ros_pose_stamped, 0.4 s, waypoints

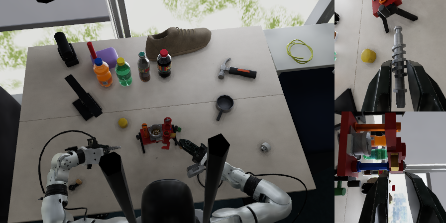R 289 -58 152, 65 76 0, 1 0 100, 17. L 299 216 111, 39 -68 -62, -87 -5 -49, 15. Camera -27 12 1047, 44 -3 -90, -8 -100 -1
right_pose: {position: {x: 0.2887, y: -0.0578, z: 0.1521}, orientation: {x: 0.249, y: 0.663, z: 0.664, w: 0.242}}
right_gripper: {position: 0.0175}
left_pose: {position: {x: 0.2987, y: 0.2164, z: 0.1107}, orientation: {x: 0.583, y: -0.686, z: 0.428, w: 0.080}}
left_gripper: {position: 0.0151}

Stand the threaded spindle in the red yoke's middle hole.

right_pose: {position: {x: 0.2889, y: -0.0579, z: 0.1523}, orientation: {x: 0.249, y: 0.663, z: 0.663, w: 0.242}}
right_gripper: {position: 0.0164}
left_pose: {position: {x: 0.2952, y: 0.1493, z: 0.1610}, orientation: {x: 0.296, y: -0.872, z: 0.389, w: -0.004}}
left_gripper: {position: 0.0000}
